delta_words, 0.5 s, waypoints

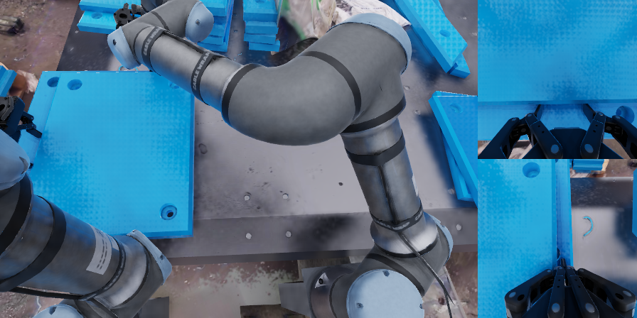R -228 665 602, -25 97 -5, -5 4 100, 0. L -487 665 316, 26 97 -2, 6 -4 -100, 87. Camera 753, 5 91 42, 100 -5 0

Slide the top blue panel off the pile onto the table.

R right 31 up 5 near 17 tipaway 0 close 1 L right 42 down 1 near 16 tipaway 0 close 1
